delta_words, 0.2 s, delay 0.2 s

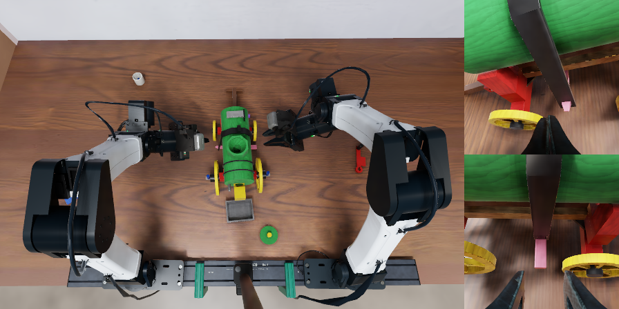R 98 707 298, -82 57 -5, -6 1 100, 24. L -82 702 291, 83 51 23, 6 33 -94, 0. Camera 794, 0 94 34, 100 0 0

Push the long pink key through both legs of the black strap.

R right 0 tipaway 0 open 1 L left 1 down 13 near 11 tipnear 3 tipright 2
